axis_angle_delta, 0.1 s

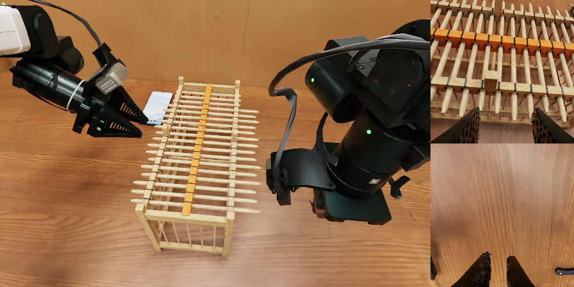R 198 -183 196, 6 -2 -100, 100 -2 6, 14. L 334 132 203, -6 -85 -53, -99 -1 12, 39. Camera 23 -31 523, 66 3 -75, 7 -100 2

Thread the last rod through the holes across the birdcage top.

right gripper: 1.4
left position: 1.0 0.6 3.6; rotation: -0.68 -0.68 0.28 8.2; gripper: 4.0
